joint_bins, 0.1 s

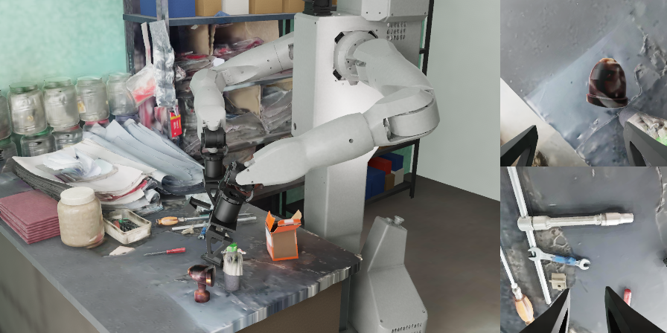R joints -68 -21 93 95 23 2 81, 480 90 135, 0 -1 -100, 20 98 -1, 29. L joints 70 76 -90 -90 75 49 12, 599 476 182, 33 -16 -93, -38 -92 2, 71. Camera 963 1763 885, -32 -88 -34, -94 34 0

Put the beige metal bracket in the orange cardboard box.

129 124 129 122 128 135 124 99 128 128 128 128 128 128 128 204
